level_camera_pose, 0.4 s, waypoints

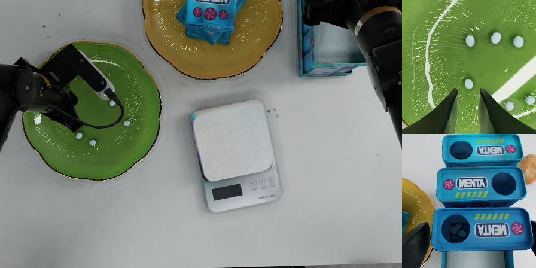R 200 623 211, 1 77 64, 100 -4 3, 99. L -254 757 64, 3 100 1, 68 -1 -73, 19. Camera 805, -2 100 0, 100 2 0
R550656303501577564600496503099 L437689266503600501568499427019

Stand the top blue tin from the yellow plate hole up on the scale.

R550648296501577564600496503100 L437689266503600501568499427020
